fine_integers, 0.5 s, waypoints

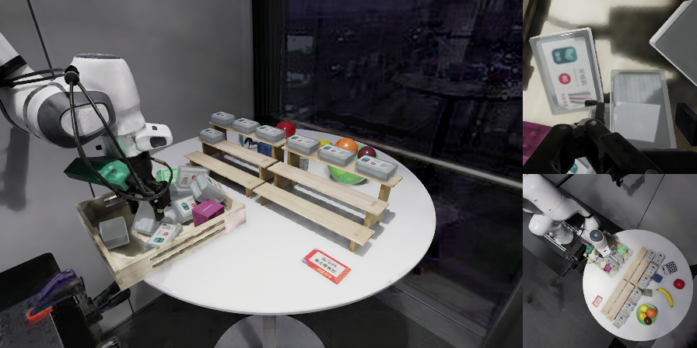R 382 91 47, 5 3 -100, -41 91 1, 64. Camera 200 -490 453, 60 64 -49, 73 -69 -1
38181,9053,4712,-6449,30214,297,6396

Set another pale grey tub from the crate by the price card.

38108,9041,4728,-6438,30259,282,2433
